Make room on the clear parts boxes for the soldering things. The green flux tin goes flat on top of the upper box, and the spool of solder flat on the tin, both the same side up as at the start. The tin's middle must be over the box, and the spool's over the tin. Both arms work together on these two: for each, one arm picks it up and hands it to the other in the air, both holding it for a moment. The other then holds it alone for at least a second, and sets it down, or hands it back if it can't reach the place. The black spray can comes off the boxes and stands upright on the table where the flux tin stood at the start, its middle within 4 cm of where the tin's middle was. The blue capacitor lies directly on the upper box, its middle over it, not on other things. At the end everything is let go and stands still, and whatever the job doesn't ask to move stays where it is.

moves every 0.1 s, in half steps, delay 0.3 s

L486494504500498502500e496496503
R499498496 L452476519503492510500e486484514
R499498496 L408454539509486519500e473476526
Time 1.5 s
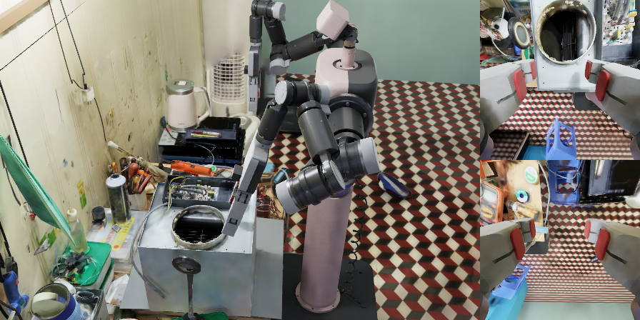C534 R515762749500600499515501599104e541709769 L494736530470595504516501599105e546665480

L373436558511482525500e459468540
L349424577514482528500e447466552
L340418599517486532500e440474561
L342418617521490533500e435482568
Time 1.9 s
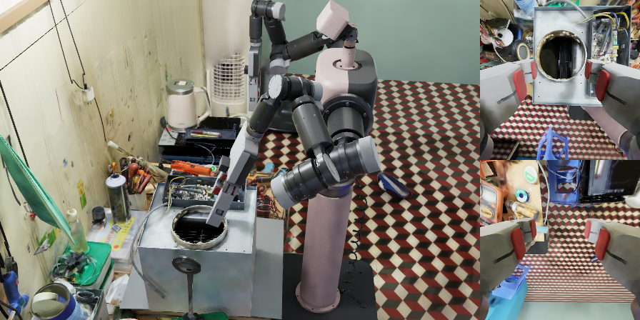C534 R515763749500600499515501599106e541709769 L474726538457590506504495600106e541661485

L356422629522494529500e435492571
L381432629522498525500e439500573
L407448620519500522500e450508563
L436466596514502514500e463508552
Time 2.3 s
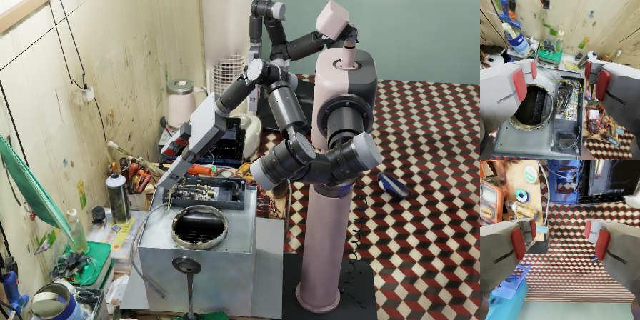C534 R515762749500600499515501599106e541709769 L439707562435575514497479598106e529657498

L468482559507502507500e478506533
L491494523e492502513
L501500508
L503500504
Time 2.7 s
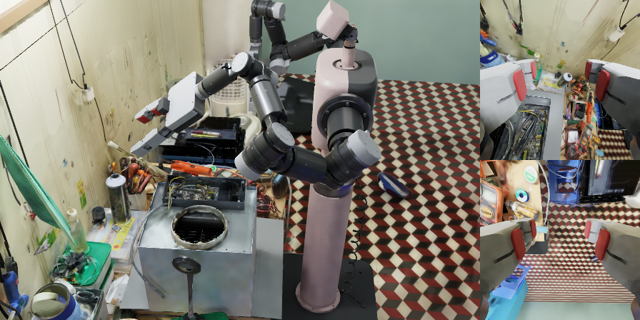C534 R515762749500600499515501599106e541709769 L424698582426564522501468595106e520658508

L503500504
L503498504
L503498504
hold
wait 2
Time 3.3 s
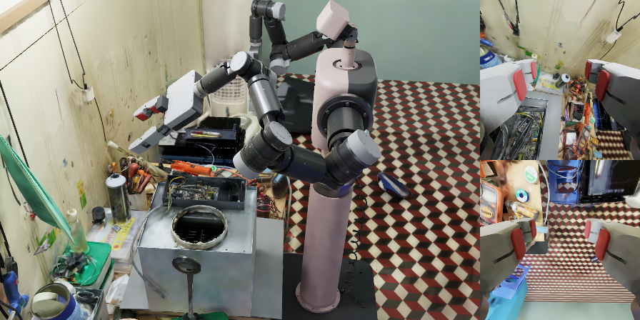C534 R515762749500600499515501599106e541709769 L423698582426564522501468595106e519659510

L492508501e497502505
L470532502496494501500e486508518
L446564503492488501500e473516540
L431592512486488504500e463526558
L426614520483490506500e459536570
L432630534479494507500e459548580
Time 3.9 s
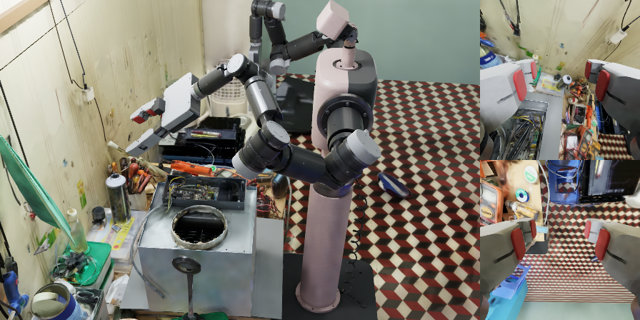C534 R515762749500600499515501599106e541709769 L417704583425564517497470595106e516661515

L447640554475502509500e462560588
L466644577477510511500e472566587
L490644590479518511500e481570581
L511636597481522509500e490568572
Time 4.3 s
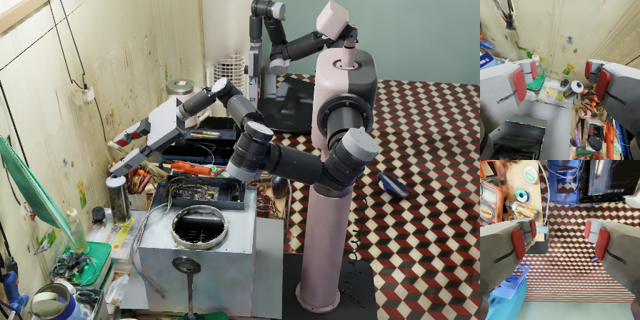C534 R515762749500600499515501599106e541709769 L402730591420559504494484599106e508670530

L527620591484522504500e497560563
L531592577488520504500e500546546
L522554545494512503500e502526526
L508520515e501508508
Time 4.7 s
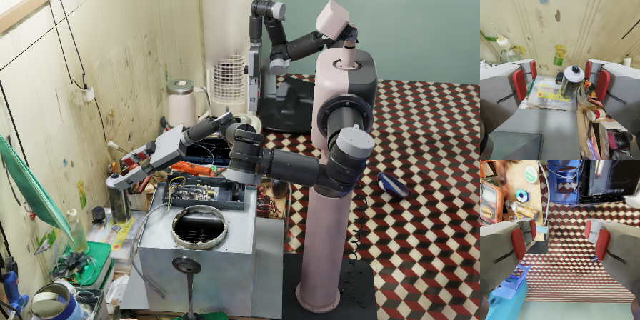C534 R515762749500600499515501599106e541709769 L403759611417555509510498600106e505683545

L502504502
hold
hold
hold
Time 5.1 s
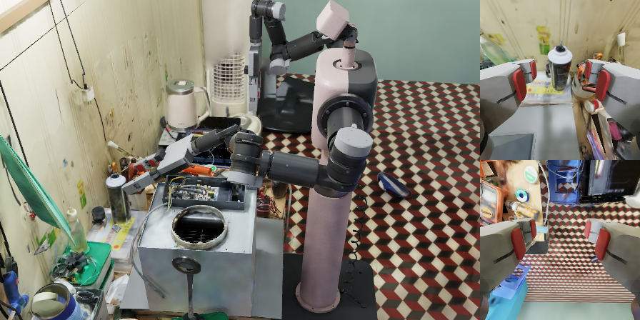C534 R515762749500600499515501599106e541709769 L406766617417555513515500599106e505688550

hold
L494504501e500502502
L480512505e501514510
L465522507e502530516
L455530510e505542522
L453530509e507546523
L452528505e509546521
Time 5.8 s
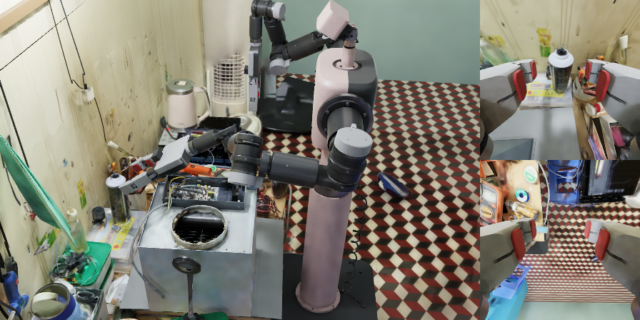C534 R515762749500600499515501599106e541709769 L401768618417554512515500599106e506691552

L458522502502500502500e511542519
L468514500e508532511
L484510500e505520507
L496506499e502508500
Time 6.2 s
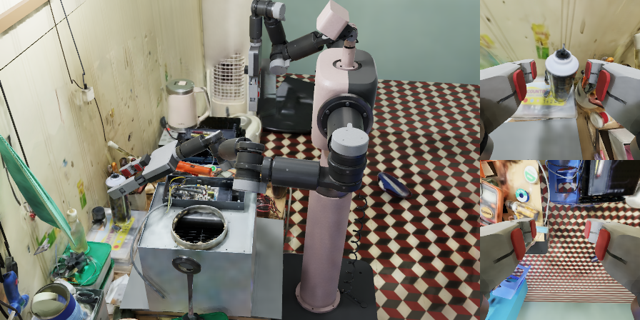C534 R515762749500600499515501599106e541709769 L390773619416553513515500599106e507700556

hold
hold
hold
hold
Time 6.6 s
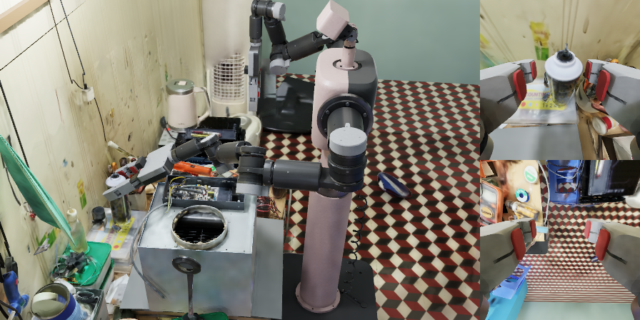C534 R515762749500600499515501599106e541709769 L388775619416553513515500599106e509704558

L500500502500502502460
L501500504500502502460
L501500504500500500460
L501500506500500500460
L501500506500500500460
L501500504500500500460
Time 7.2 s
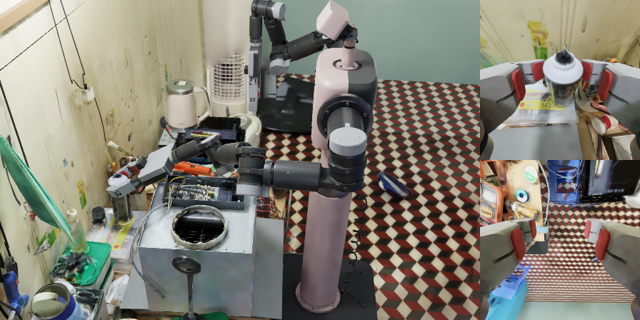C534 R515762749500600499515501599106e541709769 L388775620416553514516500599051e509704558

L500498502500500500460
L500498500
hold
hold
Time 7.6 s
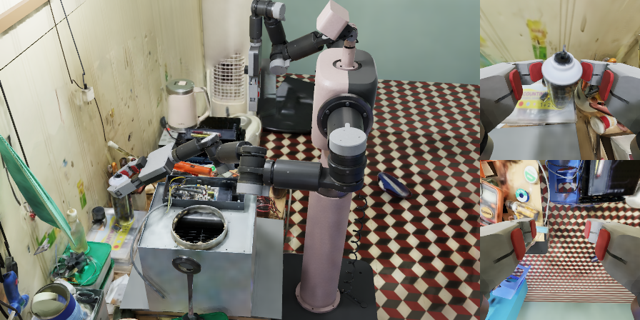C534 R515762749500600499515501599106e541709769 L389775620416553513515500599051e509704559

hold
hold
hold
hold
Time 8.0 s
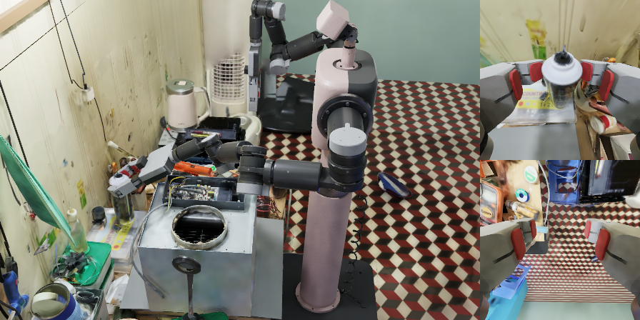C534 R515762749500600499515501599106e541709769 L389775621416553513516500599051e508702558

hold
L506492499e495490493
L520474497e487468480
L530454496e484450472
L526458496e489458477
L508478499e497482492
L500496500
hold
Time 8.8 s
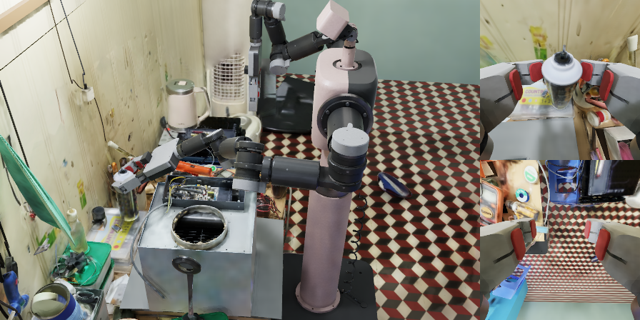C534 R515762749500600499515501599106e541709769 L394769620417554514516500599051e507697555

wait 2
L508502501e500498502
L525506505502498498490e500492502
L547512506501496496490e500486502
L567514505501496494490e500480500
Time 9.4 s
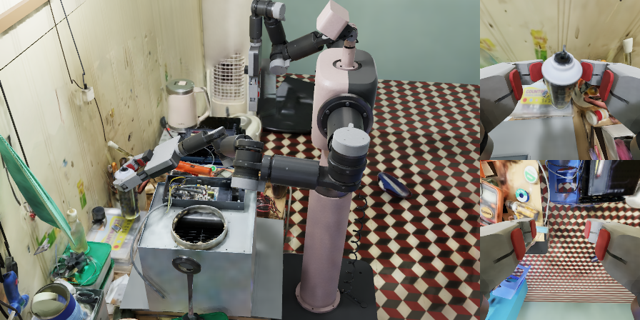C534 R515762749500600499515501599106e541709769 L395768620417554514516499599051e506695554

L581512503503496494490e500474498
L588508496503494495490e500472498
L591504487502496498490e500472498
L584494482502496500490e501472496
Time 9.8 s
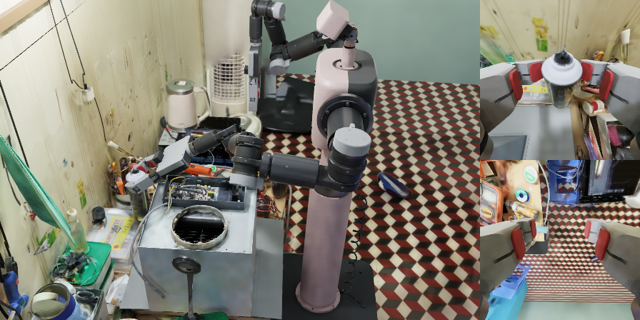C534 R515762749500600499515501599106e541709769 L409772621419557512512497599051e506691554

L576490479e502476498
L564488479500498502490e502478498
L546490484e502484500
L525492491e502490498
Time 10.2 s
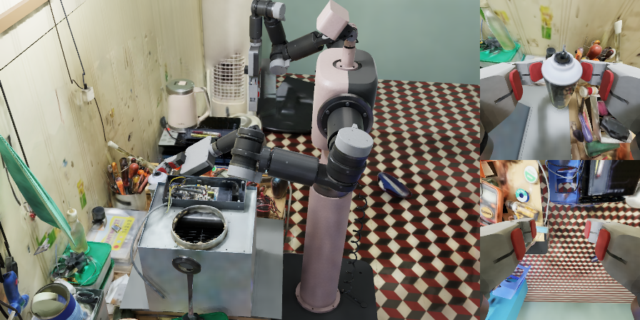C534 R515762749500600499515501599106e541709769 L428771617419558509508495600051e506686553

L510496497e500496500
hold
hold
hold
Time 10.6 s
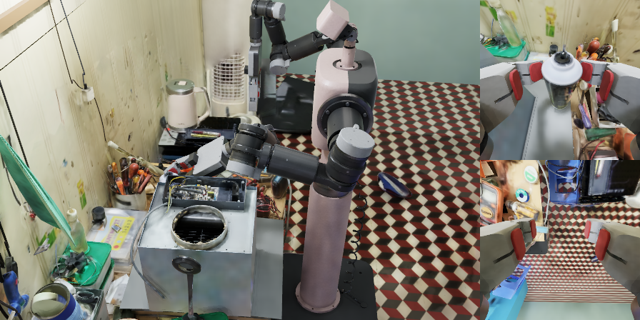C534 R515762749500600499515501599106e541709769 L434770614418557509508495600051e506683553

hold
L500514500e498516500
L500542500e496542499
L502550498e496546499
L502526498e498522498
L500506498
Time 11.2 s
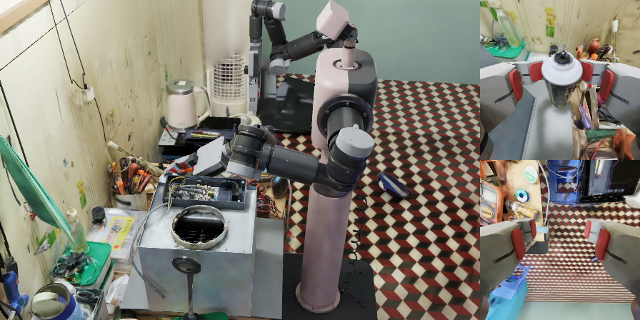C534 R515762749500600499515501599106e541709769 L434773615418556509508495600051e506685553

hold
hold
hold
L502500500500500500540
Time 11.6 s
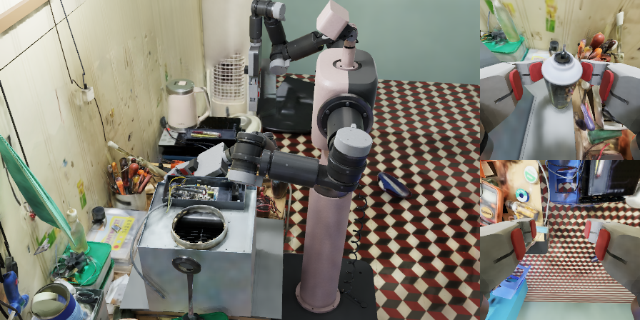C534 R515762749500600499515501599106e541709769 L434776614418557509507495600051e506690552

L502500500500500500540
L502498500500500500540
L504498499500500500526
L506496501500500500525
L506496501500500500509
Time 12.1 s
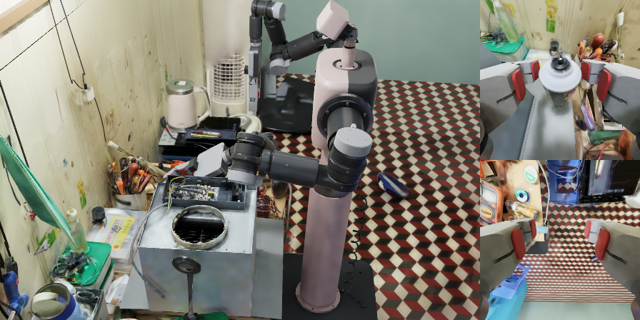C534 R515762749500600499515501599106e541709769 L434776614418557509507495600080e506690552

L504498499
hold
hold
hold
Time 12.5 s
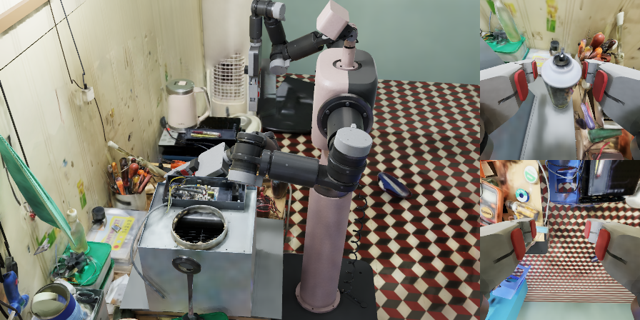C534 R515762749500600499515501599106e541709769 L435775614418557509507495600103e506689552

L508488501502500500500e499492494
L528458500503502495500e498470482
L550424499505506493500e500448468
L560406498506508497500e503440461
L558412496504510499500e506448467
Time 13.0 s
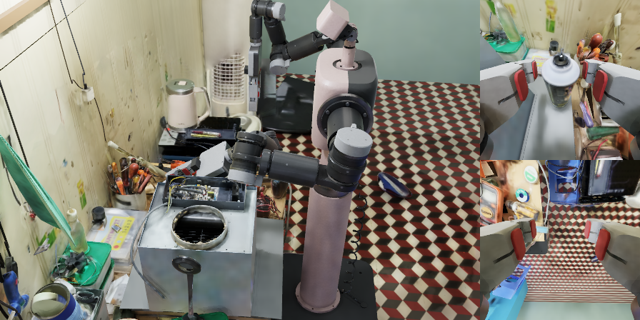C534 R515762749500600499515501599106e541709769 L438772614419558510508494599103e506686550

L540440499502508500500e505464475
L514474500e503486492
L502496502
hold
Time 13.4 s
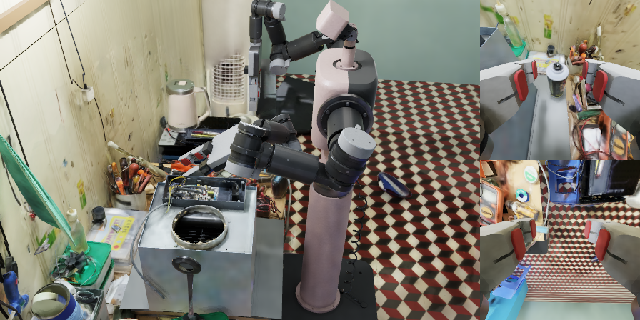C534 R515762749500600499515501599106e541709769 L450754613421559517514490599103e506677545

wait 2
R497502492e498500498
R489510475495502497500e495502493
R480520454489504493500e492506485
R471528435487506494500e489508479
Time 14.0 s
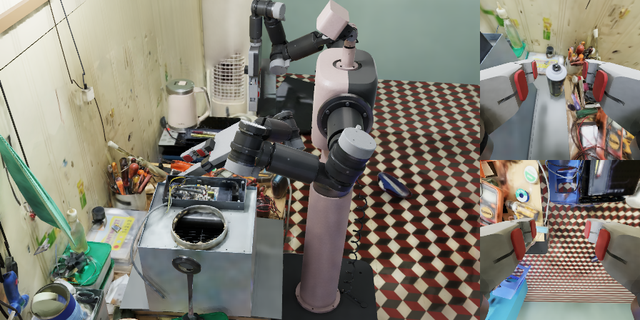C534 R515763749500600499515501599106e541709768 L450754614421559517514490599103e506676544

R461536423485506494500e486508474
R451546420487508494500e483508468
R441556423489510493500e483508462
R432568431494508497500e482508458
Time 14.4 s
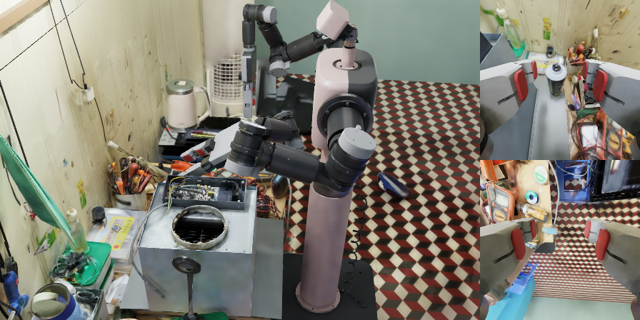C534 R507768735504599489519510598106e539710764 L450754614421559517514490599104e506676544

R428578443500510500500e482508458
R426584460504508501500e484508456
R426586476507504505500e486508454
R428586490511502509500e488508457
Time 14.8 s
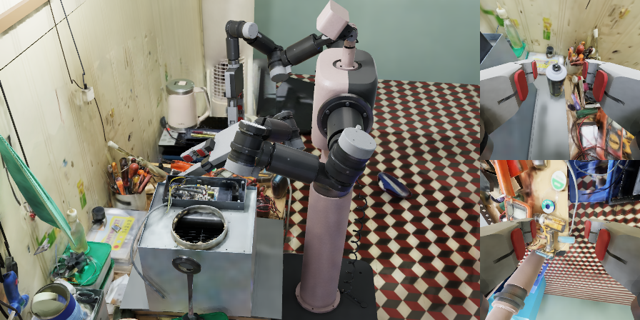C534 R492783720504599484527514595106e535712756 L450754614421559517514490599104e506676544

R434580505516498510500e490506459
R439570514517496510500e491504461
R448558517516494510500e493502465
R460544518513492508500e496504474
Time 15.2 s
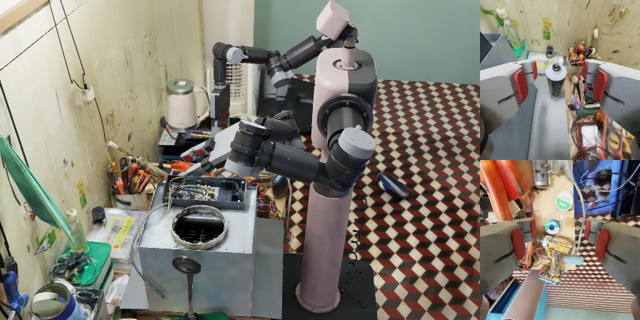C534 R475801718498600492527509596106e532713747 L450754614421559517514490599104e506676544

R470532516511494507500e497502480
R483518510506498503500e498502488
R494506503e499500496
hold
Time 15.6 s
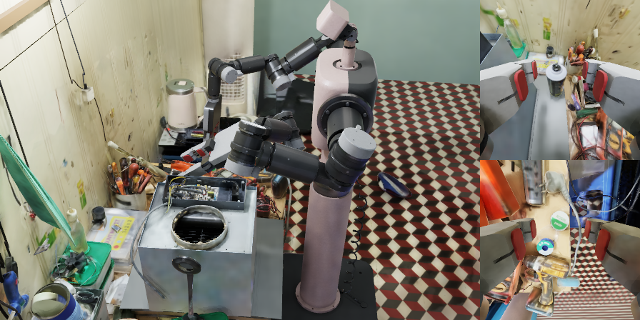C534 R465811722491600502523500597105e531714741 L450754614421559517514490599104e506676544

hold
hold
hold
R499522496e504510497
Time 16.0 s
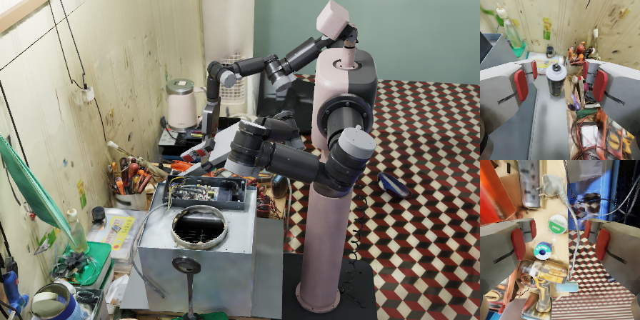C534 R465813722491600503523499597105e531715738 L450754614421559517514490599104e506676544

R501570490e506524487
R505604489e509532479
R509584493e508526483
R508534499e506516499
R502506502e503508508
Re503508510
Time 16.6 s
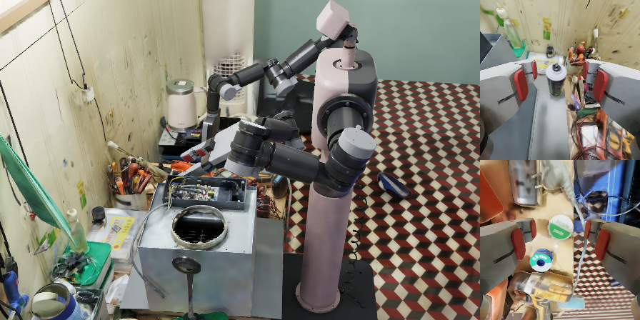C534 R466829720491600503523499597105e532717735 L450754614421559517514490599104e506676544

Re503508510
Re503508510
R498500502500500502460e505510507
R500500502500500502460e505510507
R500500502500500500460
R499500504500500500460
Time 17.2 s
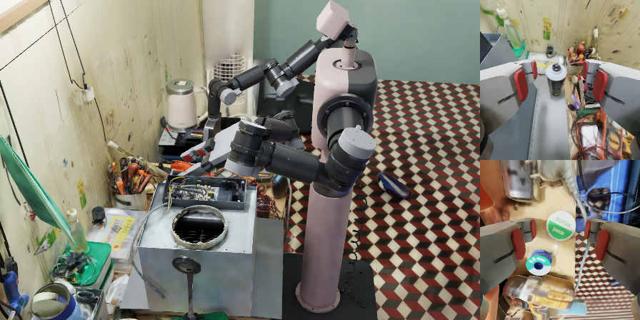C534 R465830719490599503522500598072e532718734 L450754614421559517514490599104e506676544

R500500502500500500460
R500500500500500500476
R500498500500500502477
R500498500500500502477
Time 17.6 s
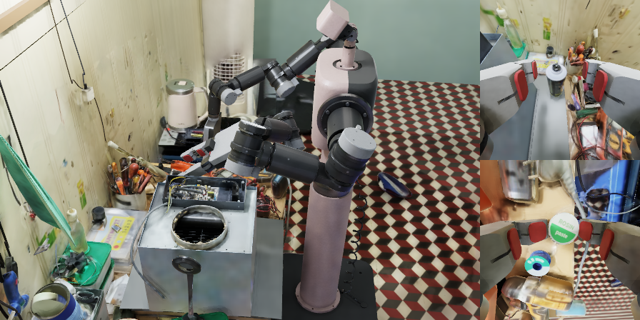C534 R466830721491600503522499597031e533719735 L450754614421559517514490599104e506676544

R500502502500500500477
hold
hold
hold
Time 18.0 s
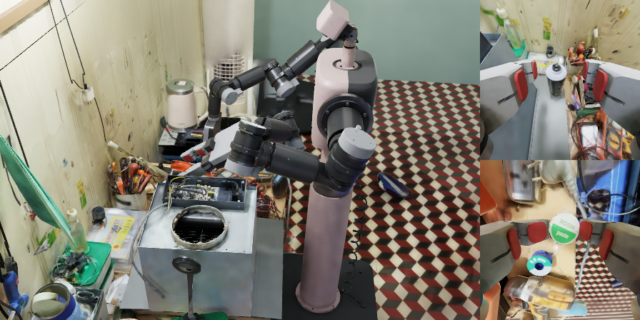C534 R466830721491600503523499597031e533720735 L450754614421559517514490599104e506676544

hold
hold
hold
R498478498e496492503
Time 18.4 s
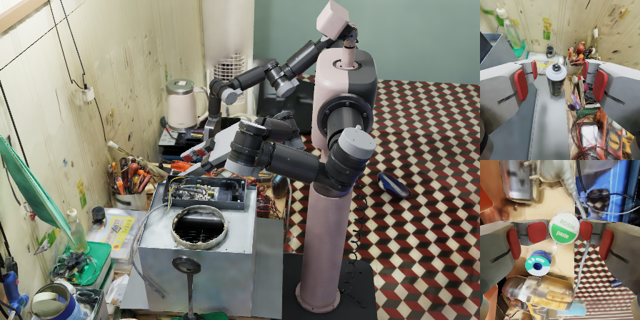C534 R465830720490599503522499598031e533719736 L450754614421559517514490599104e506676544

R496428499e491476509
R494392501e488466516
R496410501e489468510
R498462500e494482501
R498494500e497492494
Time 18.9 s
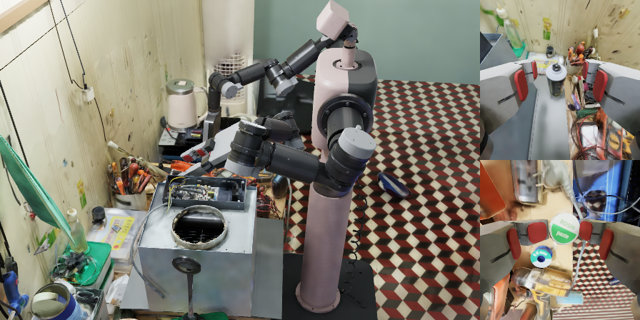C534 R465817720491600503522499597031e532717737 L450754614421559517514490599104e506676544

Re497494492
Re497494492
Re497494492
Re497494492
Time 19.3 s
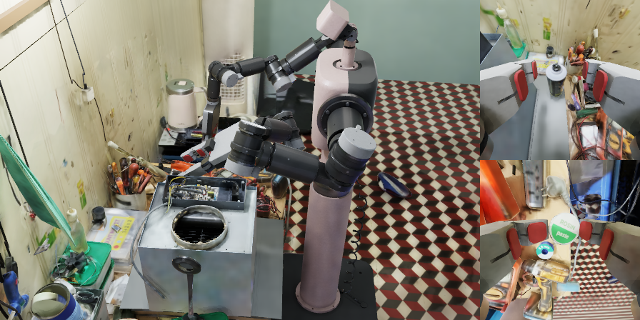C534 R465811721490599503523499597031e531714740 L450754614421559517514490599104e506676544

Re497492492
R487490492498496502490e495490497
R454462474496484513490e495484507
R422428450491470525490e497482523
R411398423489460536490e499480535
R418376406489452540490e500476540
R441370397493446539490e500470540
R469374393495446537490e501470538
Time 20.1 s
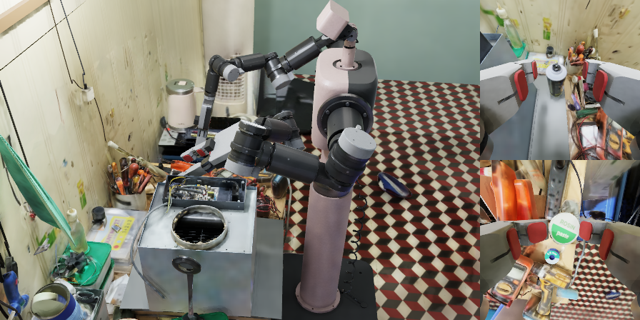C534 R451797709473596493501508600031e531710743 L450754614421559517514490599104e506676544

R499394403496452531490e505476536
R512422426497462523490e504480528
R512454456500478512490e502488516
R506484485501494504490e501496506
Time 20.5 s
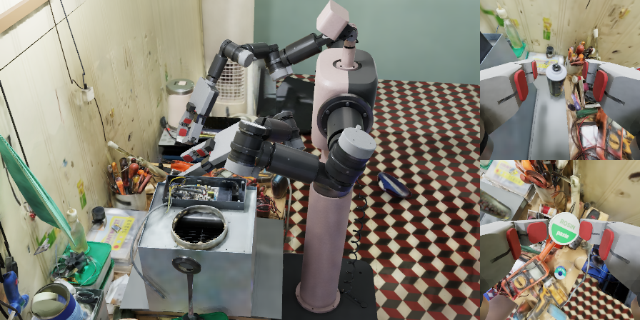C534 R443771686455585473459507591031e531705750 L450754614421559517514490599104e506676544

R502498498
hold
hold
hold
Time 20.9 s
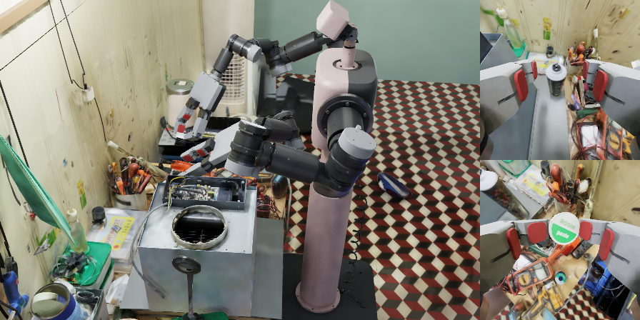C534 R444765680453583469450505587031e531703753 L450754614421559517514490599104e506675544

L500496514498506502500e500496502
L503490552491522505500e506486511
L507482598482540513500e509476525
L514474631474554520500e515468536
L524474646467564525500e522462539
L534476643462568531500e524460541
